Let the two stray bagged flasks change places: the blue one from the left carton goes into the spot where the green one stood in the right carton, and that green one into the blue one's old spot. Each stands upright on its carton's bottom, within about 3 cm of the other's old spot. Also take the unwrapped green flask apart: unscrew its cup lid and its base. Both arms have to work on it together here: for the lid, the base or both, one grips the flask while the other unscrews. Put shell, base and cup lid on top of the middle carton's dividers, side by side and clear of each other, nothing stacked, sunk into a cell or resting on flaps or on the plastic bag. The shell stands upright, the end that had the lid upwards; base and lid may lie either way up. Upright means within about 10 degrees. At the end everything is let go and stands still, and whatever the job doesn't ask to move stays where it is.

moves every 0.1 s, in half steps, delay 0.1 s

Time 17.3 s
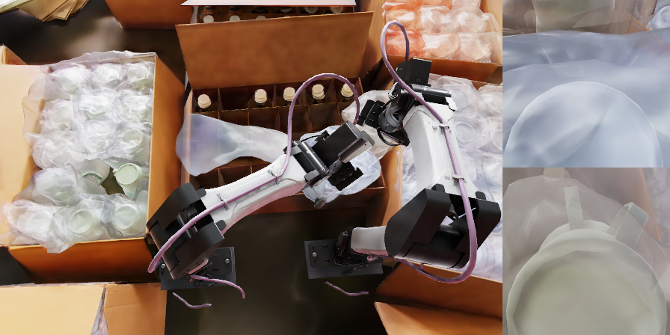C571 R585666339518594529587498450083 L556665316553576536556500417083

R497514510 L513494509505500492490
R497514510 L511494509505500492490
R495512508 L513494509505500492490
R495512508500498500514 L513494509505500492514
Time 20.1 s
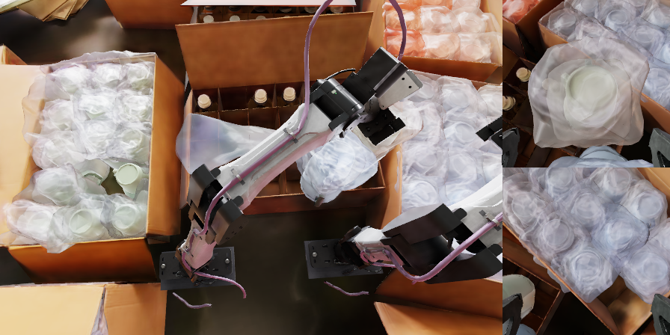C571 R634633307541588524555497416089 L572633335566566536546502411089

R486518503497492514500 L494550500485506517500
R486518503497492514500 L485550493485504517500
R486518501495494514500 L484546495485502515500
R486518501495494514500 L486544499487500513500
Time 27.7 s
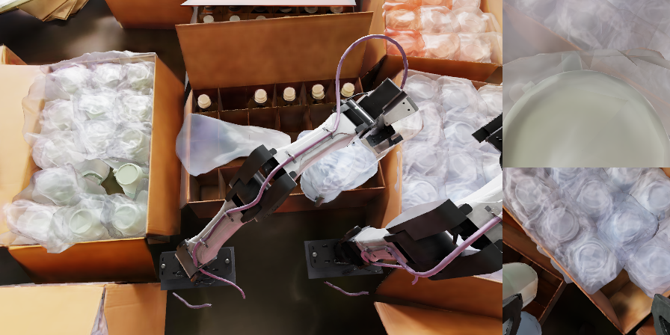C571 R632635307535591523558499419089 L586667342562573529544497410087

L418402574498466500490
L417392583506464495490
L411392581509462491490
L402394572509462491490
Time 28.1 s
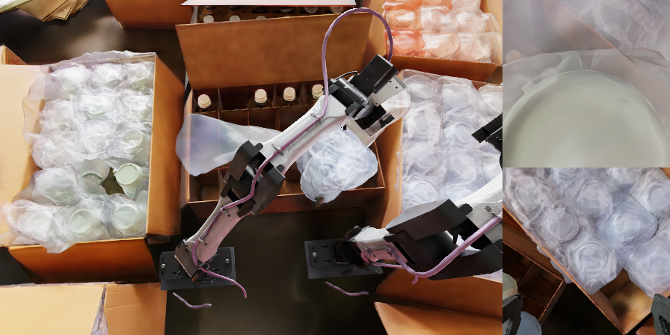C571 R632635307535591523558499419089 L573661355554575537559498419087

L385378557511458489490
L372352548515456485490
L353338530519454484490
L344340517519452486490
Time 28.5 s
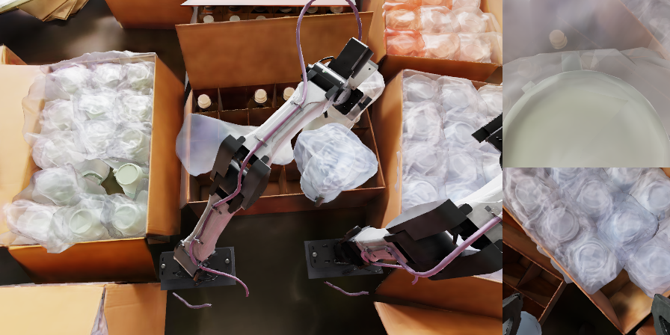C571 R632635307535591523558499419089 L553652361545576547574498433087

L335362503517450487490
L332382496515448489490
L326400490513448493490
L324404490513446493490
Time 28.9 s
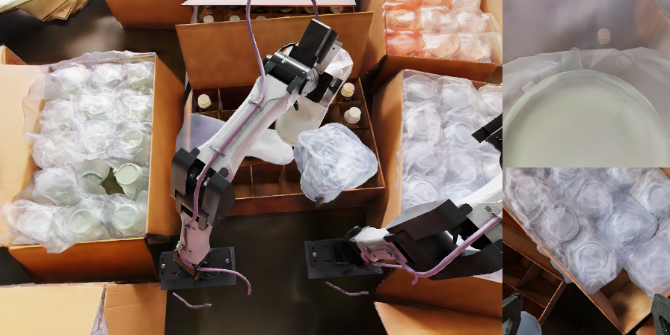C571 R632635307535591523558499419089 L531642361534575556586499449087

R477498508500488500500 L321408485512442495490
R453498516500478500500 L317410479514440495490
R405496532502454500500 L318420471514436497490
R364486543504436498500 L316428465514432497490
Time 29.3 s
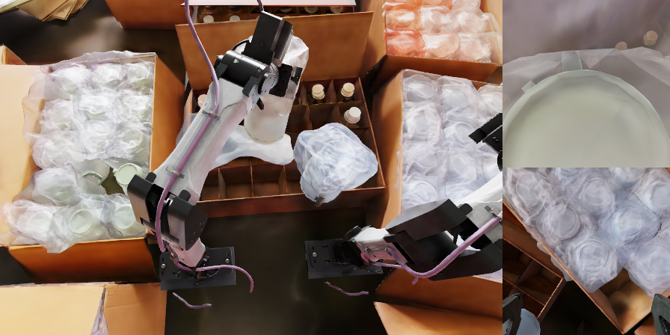C571 R628637309532592524564498423089 L503633358517574565597500475087

R332478538506422498500 L317438459512428497490
R319480529504418498500 L317446455512424499490
R337492511502428500500 L316456449512422501490
R358500498500440502500 L316462443512420501490
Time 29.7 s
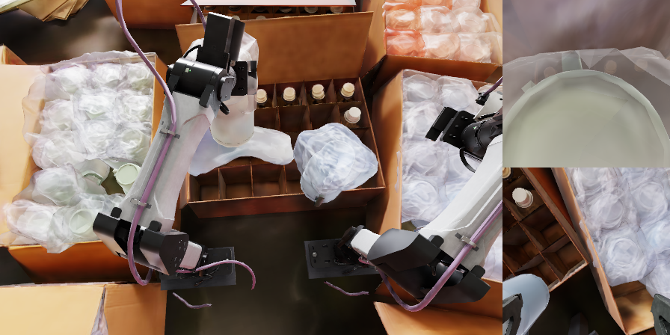C571 R601634316520591537590498456089 L476629353494574567600500509087

R377504486500450502500 L316466439512418503490
R381504482500454502500 L317466437514418503490
R376506476500454502500 L321468437514420505490
R376506470502456502500 L325470435514422505490
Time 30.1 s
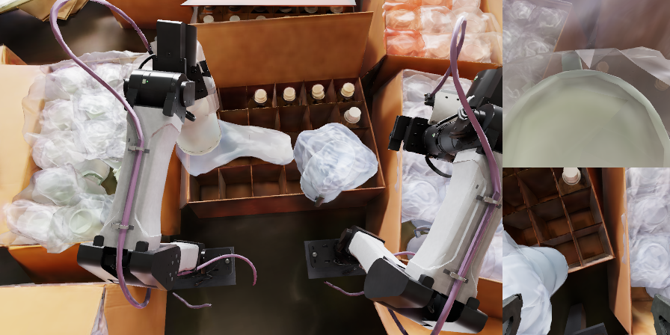C571 R579636314507591541599499487089 L445628344466573559586500550087

R379506464500460502500 L329470438511424507490
R385506462500464502500 L332472440511426507490
R408506468500474500500 L328474440509424509490
R432508474500484500500 L326478444509424509490
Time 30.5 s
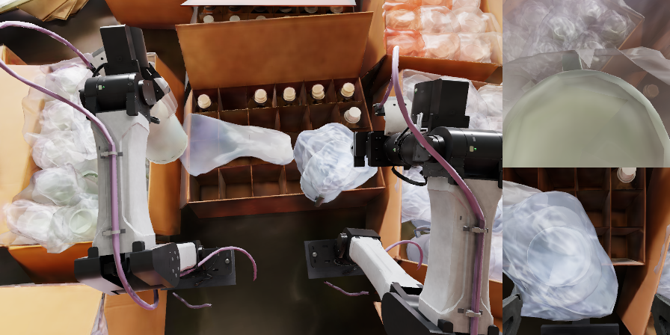C571 R560636310495591542599500512089 L423628337449573545566500575087

R469504483 L318482449507424511490
R491500491500506498500 L315482451507424513490
R504498494502510498500 L317482451507426513490
R506498495502508498500 L322482449505428514490
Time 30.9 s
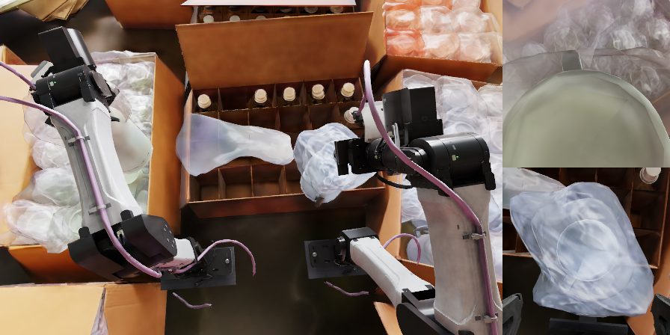C571 R556637309494591541599500514089 L390632329436574519530501595087

R504498494 L328484450505432514490
R504498494 L330486450503432514490
R504498494 L353488460505442514490
R504498494 L376488468505452516490
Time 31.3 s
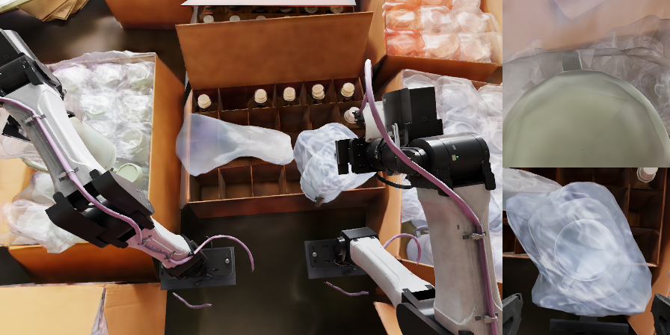C571 R556637309494591541599500513089 L364636326432573500500500600087

R504498494 L418506473505466516490
R502498494 L444516479505474516490
R502498494 L470528477501482514490
R504498494 L484538477495486510490
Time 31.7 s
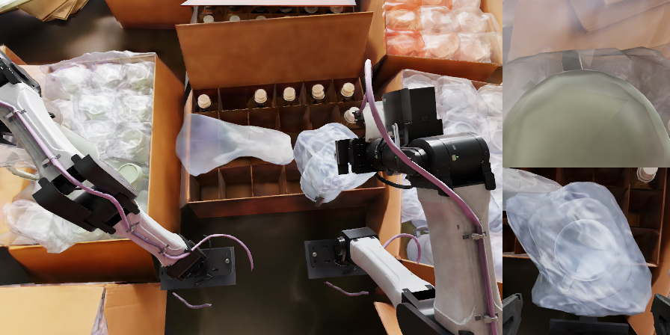C571 R556637309494591541599500513089 L357643325432573495492499600087

R504498494 L490516477497488512490
R504498494 L490480479501488514490
R502498494 L485454483505488518490
R502498494 L483448485504488520490
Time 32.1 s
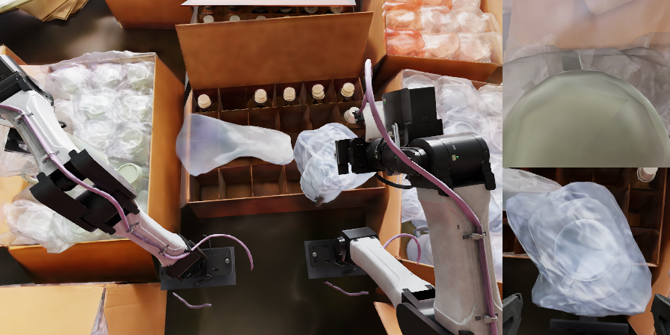C571 R556637309494591541599500513089 L357651324434575492492503600087

R502498494 L485450483505490518490
R502498496 L488450481503490518490
R502500496 L488450481503490518490
R502500496 L490452479501490516490
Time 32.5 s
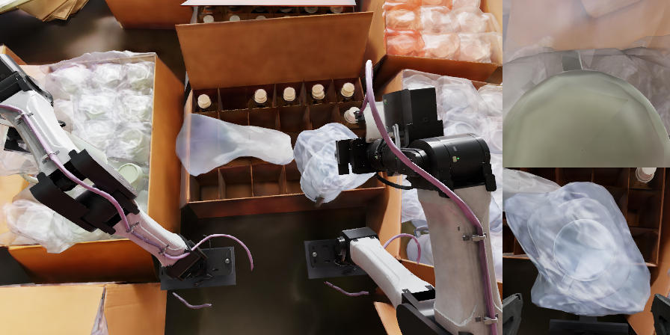C571 R556637309495591542599500513089 L357651324434574493491502600087

R502500496 L490452477501490516490
R502498496 L490452477501490516490
R502498496 L490452479501490516490
R500498496 L490452479501490516490
L490452477501490516490
L490452479501490516490
L490452479501490516490
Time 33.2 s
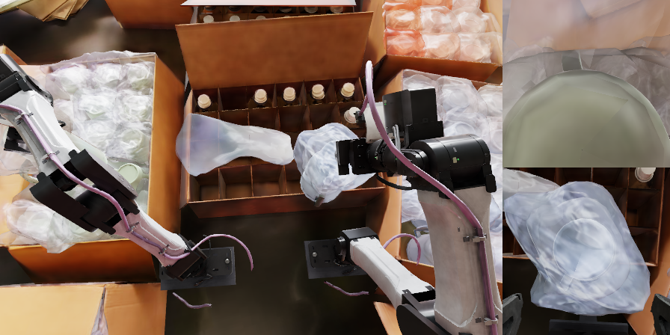C571 R556637309495591542599500512089 L357651324434574493491502600087

L490452477501490516490
L490452477501490516490
L490452477501490516490
L490452479501490516490
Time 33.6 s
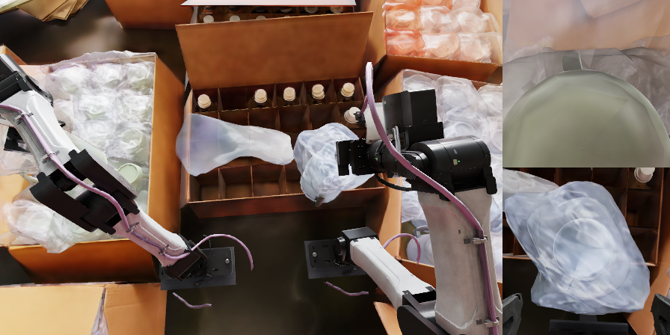C571 R556637308495591542599499512089 L357651324433574493491502600087

L490452479501490516490
L490454479501490516490
L492454481503490514490
L492456481503492514490
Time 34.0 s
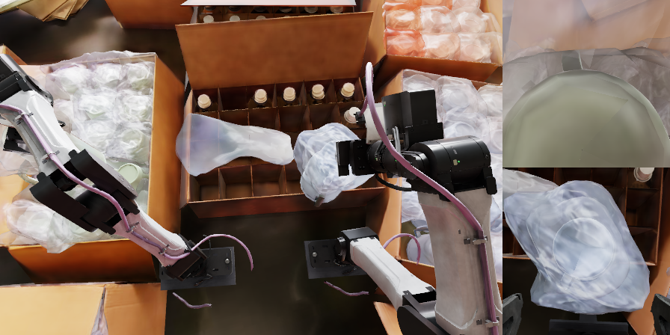C571 R556637308496591542599499512089 L357650324433574492491502600087

L491456483503492514490
L491456483503492514490
L493456481503492514490
L493456481503492514490
R498516502500510500500 L483470487506490521490
R494530505500520500500 L473484492512490527490
R487556511500538500500 L473516488512488527490
R484568523506556500500 L473536486512488527490
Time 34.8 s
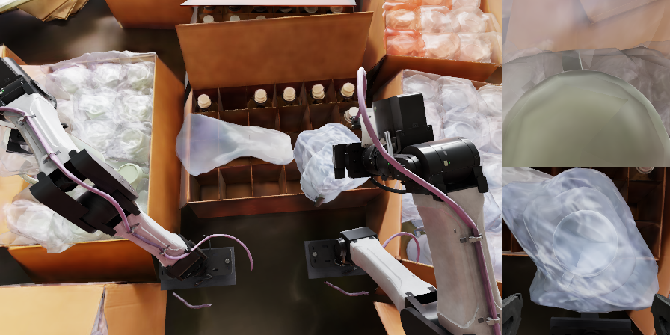C571 R554645306500593538600498505089 L356658324431572492490501599087

R488574529510560501500 L475546486510490525490
R495572534514560501500 L477548488512490525490
R505562543516546503500 L477546492512492525490
R506558547516532503500 L476550496512492523490
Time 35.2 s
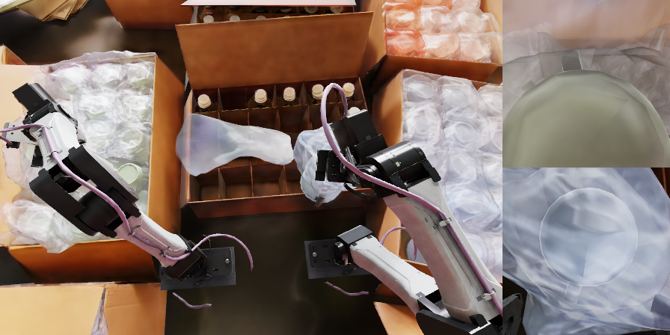C571 R552658307509593536599496485089 L356674321430571492489500599087

R507540557516520503500 L476560496510492521490
R509526565514512503500 L476576496508492519490
R510512571512508503500 L480592494505492514490
R510510571510502501500 L493622487498494506490
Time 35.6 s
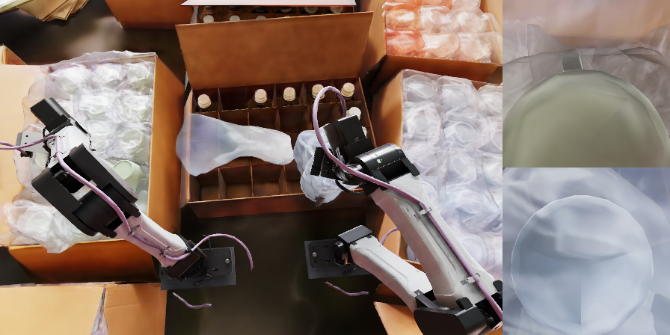C571 R554664313512592538597497476089 L353680322423564496487491599087

R504504550508498501500 L508646479490496495490
R497500534508496503500 L514638475489498493490
R495496516506496502500 L506600480494498500490
R496498506 L497568492502498506490
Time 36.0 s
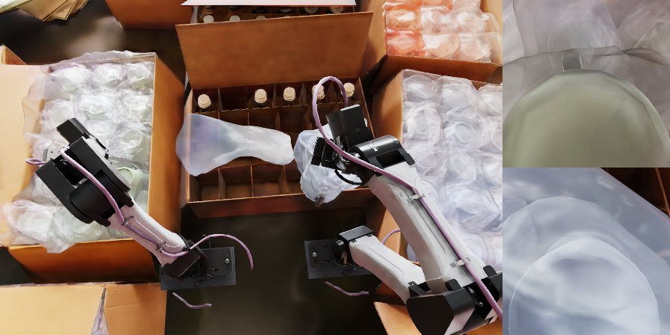C571 R555665318512591540597498475089 L358706317429570490487500599087

R498498502502496502460 L488542499503498508490
R498498504502496502460 L490538499503498506490
R500498504502498502460 L494540496
R498496504502498502460 L497542494
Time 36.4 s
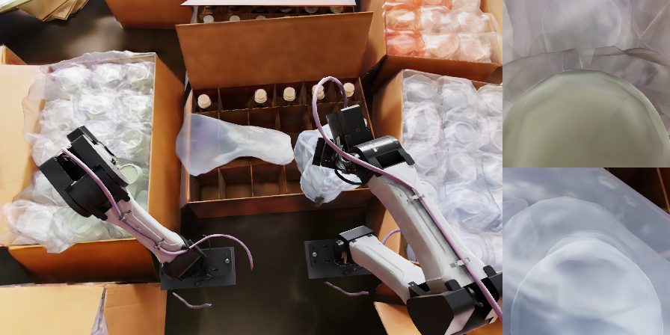C571 R554666318512591540597498476082 L357711318428568492487498599087

R498496504502498502460 L499544492498498502490
R498496504 L499544490
R498496504 L501532490496498502490
R498496504 L501520490
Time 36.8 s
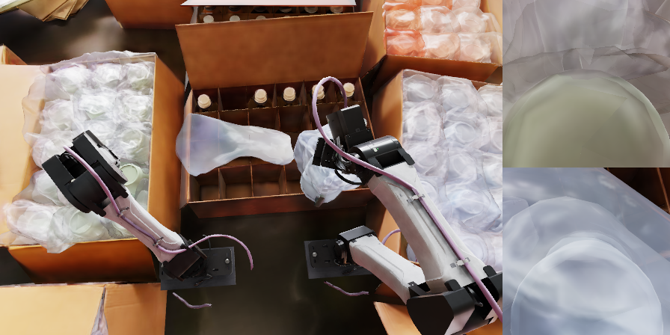C571 R554666318512591540597498476082 L357717318428569491487499599087

R498496504 L499510490498498502514
R498496504 L499508492
R498496504 L499508492
R500496504 L503512486494498500500
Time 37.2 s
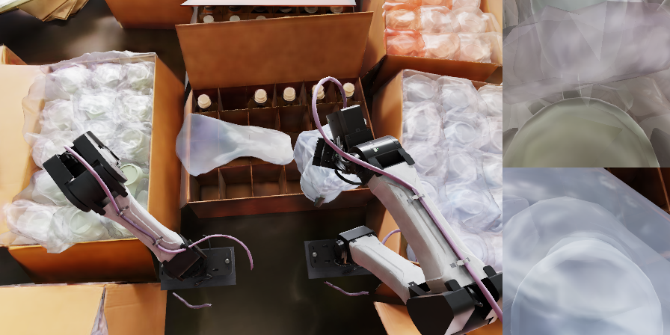C571 R554666318512591540597498477082 L356716319426567493487496599089

R500496504 L507516483492498495500
R498496504 L509518483490498495500
R498498504 L509518483490498495500
R498498504 L509518483490498495500
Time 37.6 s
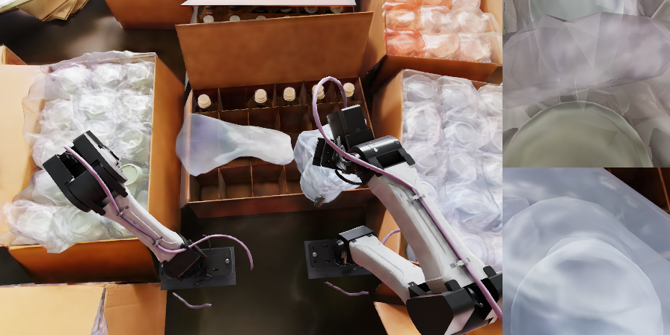C571 R554666318512591539597498477082 L356716319426567493487496599089

R498496504 L513496483490498495500
R498496504 L515476485492498495500
R498496504 L525434488492500495500
R498498504 L531392492494500498500
R498496504 L555382494493514491500
R498496504 L579400492489526485500
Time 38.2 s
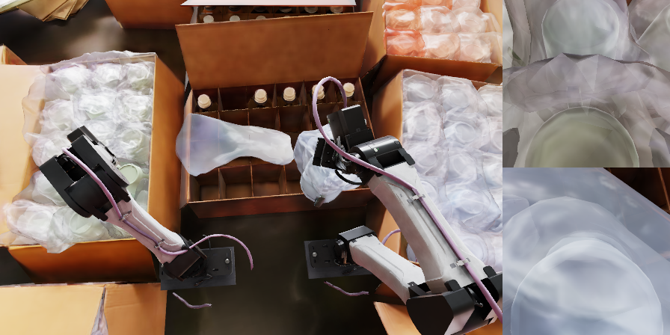C571 R554666318512591539597498477082 L358699319425566495489494599089

R498496504 L614452485482548470500
R498496504 L638496485477564460500
R498498504 L649516488476576454500
R498496504 L653518496478584454500
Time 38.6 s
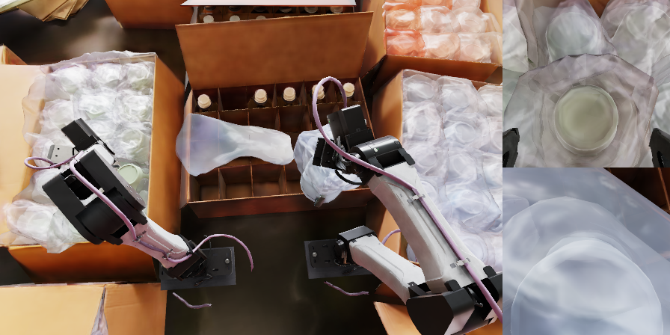C571 R554666318512591539597498477082 L372692317433574507511500599089

R498498504 L644512502482582456500
R498496504 L636510501483578458500
R498496504 L614514499485564465500
R498498504 L597520496487552469500
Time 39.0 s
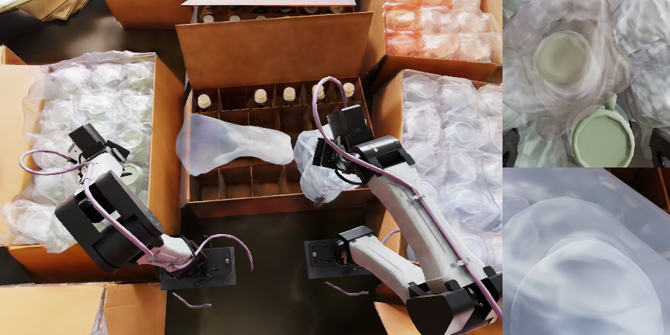C571 R554666318512591539597498477082 L390690319452584525547501588089

R498498504 L571524492488534477500
R498498504 L553522490490522481500
R498498504 L539518489493514487500
R498496504 L533516491495510490500
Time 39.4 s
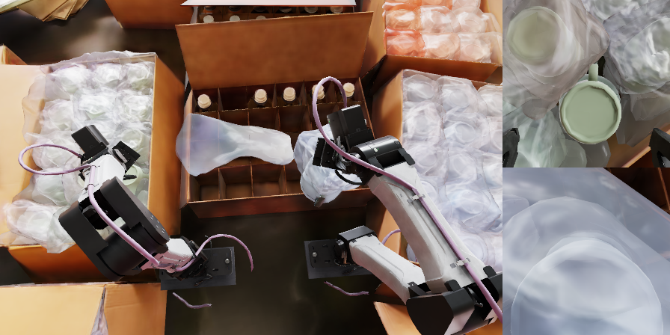C571 R554666318512591539597498477082 L394691318458587526555501584089

R498498504 L529514492497508490500
R500498504 L527512492497506492500
R498498504 L527510492497506492500
R498498504 L525510492497506492500
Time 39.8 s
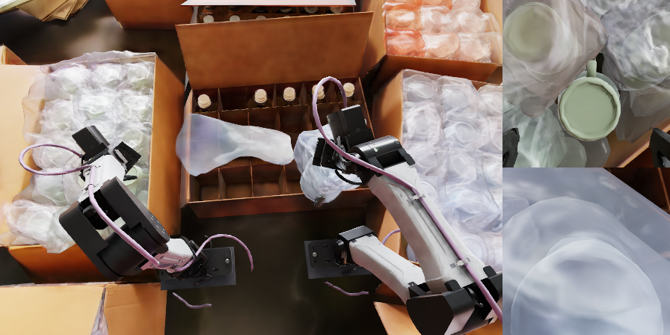C571 R554666318512591539597498477082 L394691318459587527556501583089

R498496504 L525510492497506492500
R498498504 L525510492497506492500
R498498504 L525510492497506492500
R498498504 L525510492497504492500
R498498504 L523510492497504492500
R498498504 L521510494497504494500
R498498504 L519508493498504494500
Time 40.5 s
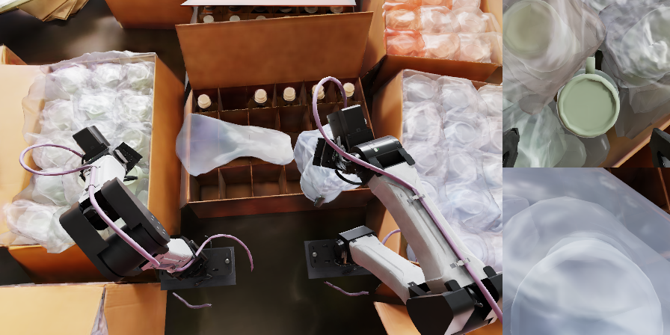C571 R554666318512591539597498477082 L395691318460588527556501583089

R498496504 L518508495498504494500
R500498504 L516508495498504494500
R500498504 L516506495498502496500
R500498504 L514506495
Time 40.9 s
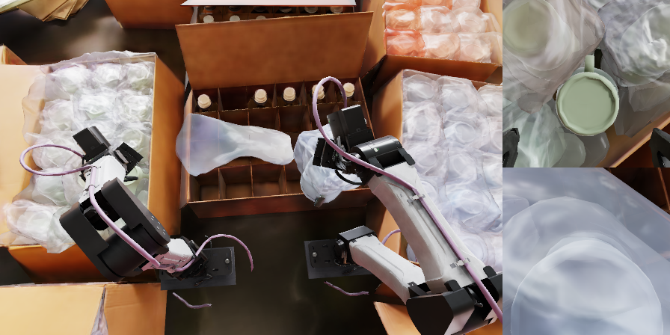C571 R554665318511591539597498477082 L396692318461588527557500582089

R498498504 L514506495
R498498504 L514506495
R500498504 L514506495
R500498504 L514506495
R498498504 L514506495
R498498504 L514506495
R498498504 L512506495
R498498504 L508504495
R498498504 L504504496
R498498504 L502502498
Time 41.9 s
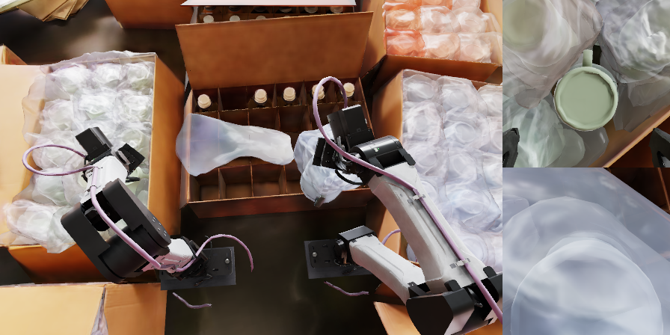C571 R554665318511591539597498477082 L397692317461588526557501582089

R498498504
R500480494498500500490 L508524495500506498500
R505462482494500498490 L513548489500510498500
R505422482 L515578487500514498500
R507388485496498498490 L511594493502516500500
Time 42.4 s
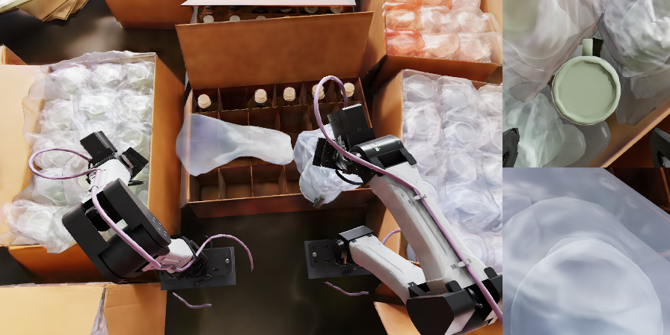C571 R554659318509592539597500478082 L401700314465590526561501579089

R521380492500498498490 L493598509504514502500
R533396493498496496490 L478592520506510502500
R579430486495502494490 L457564537508504505500
R614452483493504491490 L450546542508504505500
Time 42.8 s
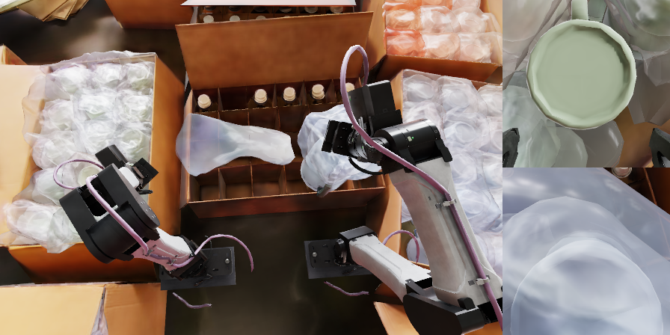C571 R560643320508590544596504474082 L399713315465589528563501578089

R646466480495512492490 L452532544
R652466478497510492490 L454526544
R646466476499510492490 L465518531
R640470475500510494490 L476512518
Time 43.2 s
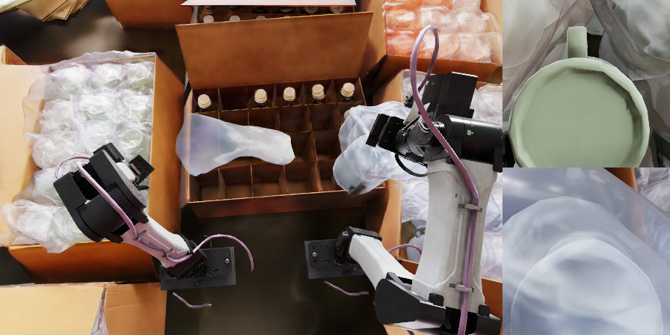C571 R588639315518590540589502455082 L394716320465589528564501577089

R629478466498510494490 L489508507
R620482460500512496490 L494506503
R607484449500512496490 L494506503502500500460
R597486440502512496490 L494508503502500500460
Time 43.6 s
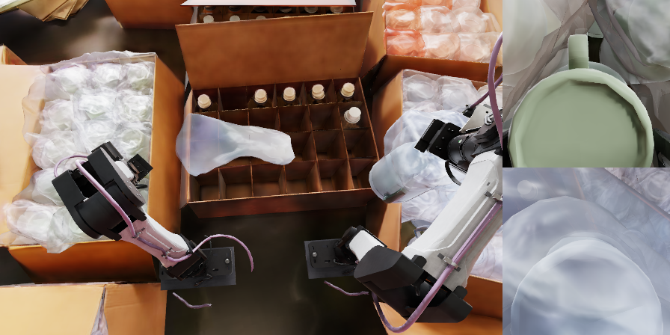C571 R607638308524590536582501443082 L394716320464589528564501577086

R588492427502512494490 L496508506502500498460
R581496420502512494490 L496508504502500498460
R574500410502512494490 L496508504502500498460
R570508403502512494490 L496508504
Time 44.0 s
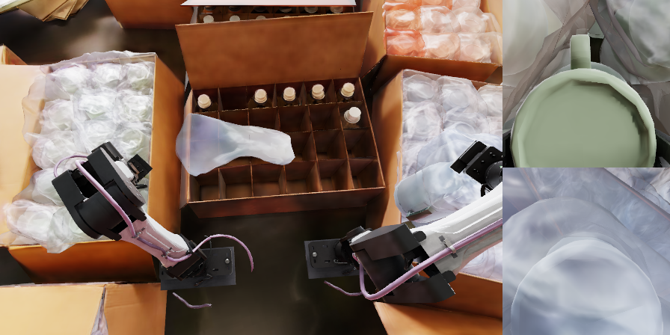C571 R622639292531590532572500430082 L394716320464589528564501577086

R566514403502514496490 L496508504
R562518405502514498490 L496508506
R548518428502510500490 L496508504
R534516447504508502490 L496506506
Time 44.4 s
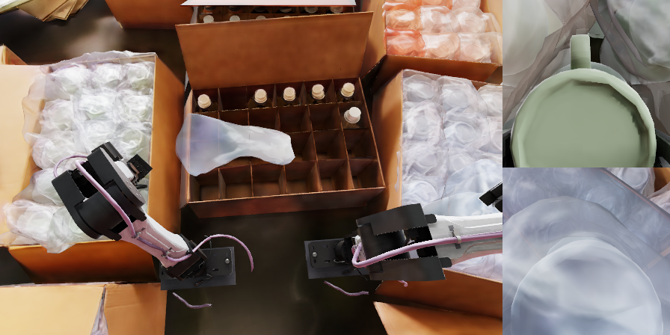C571 R633641272537589525558499419082 L393716320465589528564501577086

R518508477 L496506506
R506504498504496502490 L496506506
R501500508504492502490 L496506506
R499500510504494502490 L496506506
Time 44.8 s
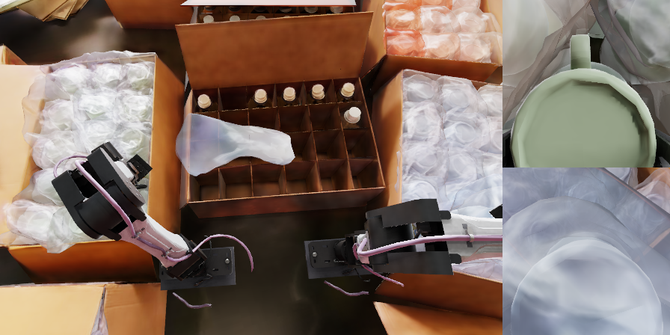C571 R635642270537589525557499418082 L393716320465589528564501577086

R499500510504494502490 L496506506
R499500510504494502490 L496506506
R499500508504494502490 L498506506
R499500508504494500490 L498506504
R499500508504494502490 L498506506
R499500508504494502490 L498506506
R499500508504496502490 L496506506
R499500508504496502490 L498506506
R499500508504496502490 L498506506
R499500508504496502490 L498506506
R499500508504496502490 L498506506
R499500508504496502490 L498506504
R498498506 L498506504
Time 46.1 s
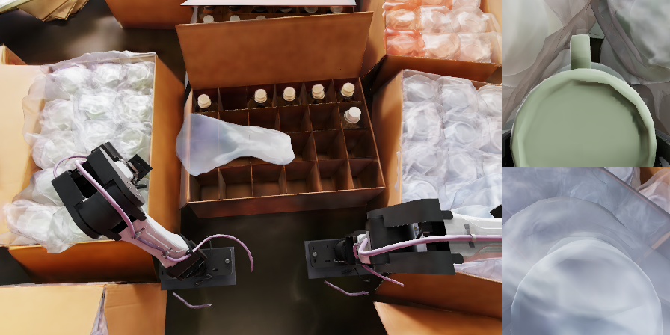C571 R635643270536589526558500419082 L393716320465589529564501577086

R498496504 L498506504
R498496502 L498506506
R498496502 L498506506
R498496502 L498506506
R498496502 L498506504
R498496502 L498506506
R498496502 L498506504
R498496500 L498506504
R508514501500498494490 L507490493496502496490
R518532499501498488490 L515472483491502489490
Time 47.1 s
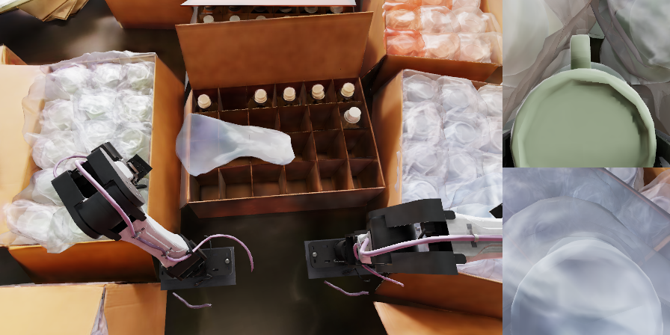C571 R635643271536589527559501419082 L393716320465589529564501577086

R520564500501498488490 L520430480489502489490
R516580499499500488490 L522386478489502489490
R514586499499500486490 L524348482493502491490
R518586499499502482490 L521334488495502492490
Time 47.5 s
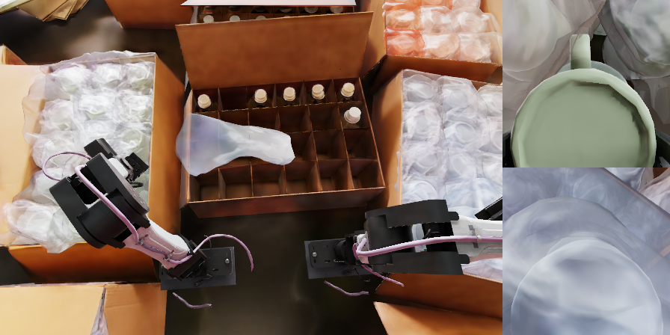C571 R635657271534590528560502420082 L394705319467591525564502577086

R522588502500502480490 L521336488495502492490
R524590504500502480490 L519338490495502494490
R526596506500502480490 L519336488497500494490
R525600508500504480490 L519332486
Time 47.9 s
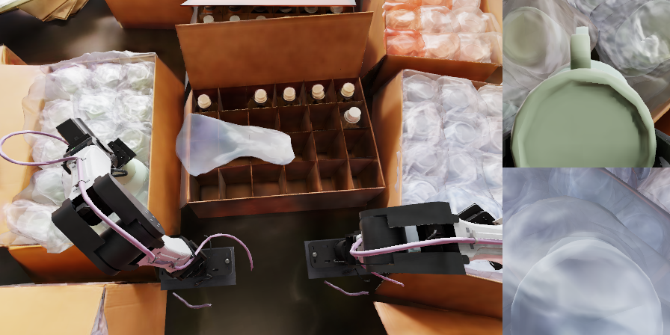C571 R634676271535589528560501420082 L393682320469592524564502577086

R523602510499504482490 L521328486
R521604510499506484490 L521326484
R519598510499506486490 L524324482
R519590510499506486490 L522324482500502500490
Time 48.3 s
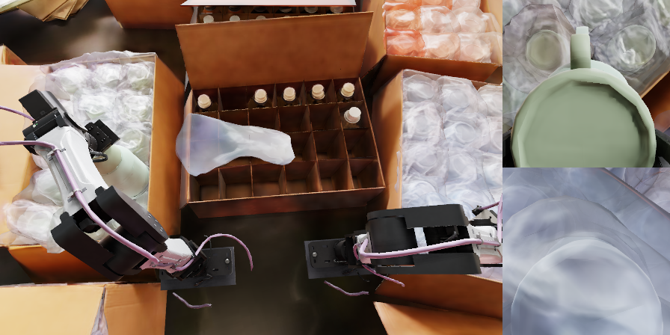C571 R632695274536589529561502420082 L393657321470592524565501576086

R515578509497506488490 L525338488502506500490
R511572511497506488490 L527356494502510500490
R509558509497506490490 L538388503504520502490
R508550505497506492490 L547404510506530504490
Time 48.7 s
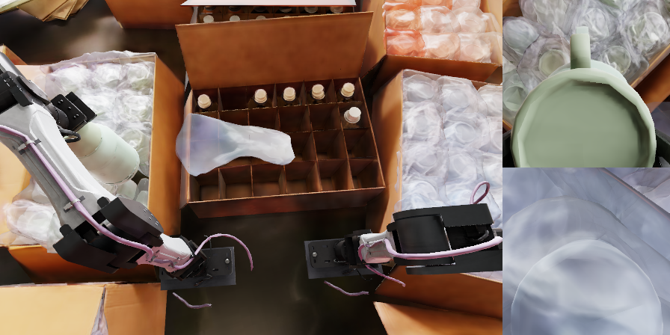C571 R631708277535589530561502421082 L393632322469590530567499574085

R510540499497506492490 L564424521511542507490
R508538497497506492490 L574432532515550509490
R502538496497506494490 L585446537519558512490
R496540496498506498490 L597446536525564514490
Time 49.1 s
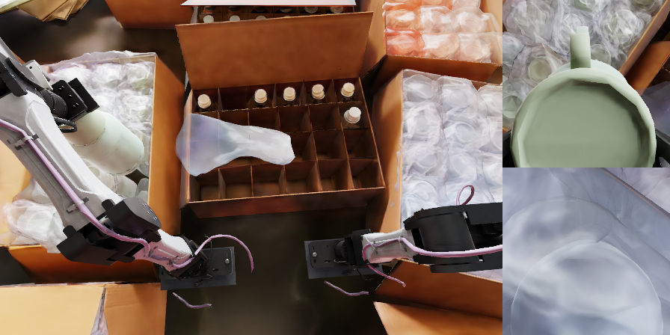C571 R631715277536589529561501421082 L404627328479590539583496555085

R494530496498504500490 L608446531529568514490
R492518495498504502490 L610446529533570515490
R492508495498504500514 L608446533535570515490
R492508495496504500508 L607450539535570513490
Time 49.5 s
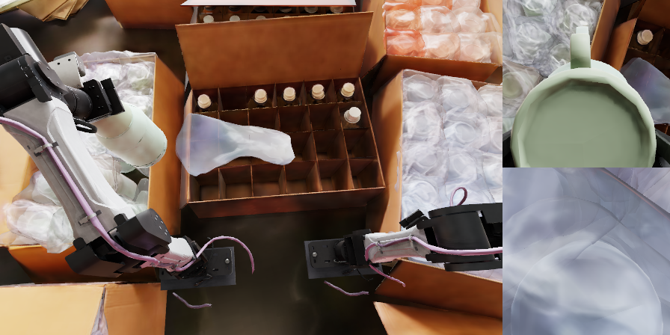C571 R631718277535589529560502420082 L419626330491587548595493529085

R492506495496504500508 L607452541535570513490
R485510493496504504500 L609452541535570511490
R481490490496504506500 L609452537537570509490
R479466488496504506500 L611450535537570509490
